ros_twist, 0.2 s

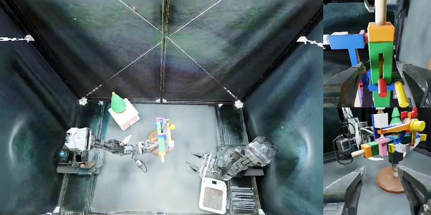R -19 -159 194, 40 91 9, 91 -39 -9, 48. L 56 21 175, 12 -99 0, -3 0 -100, 52. Camera -217 19 1256, 44 -1 -90, 1 -100 2

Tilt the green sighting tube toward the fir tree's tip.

right_twist: {linear: {x: 0.000, y: 0.000, z: 0.000}, angular: {x: 0.00, y: 0.00, z: 0.00}}
right_gripper: {position: 0.048}
left_twist: {linear: {x: 0.002, y: -0.028, z: -0.004}, angular: {x: 0.00, y: 0.00, z: 0.00}}
left_gripper: {position: 0.052}
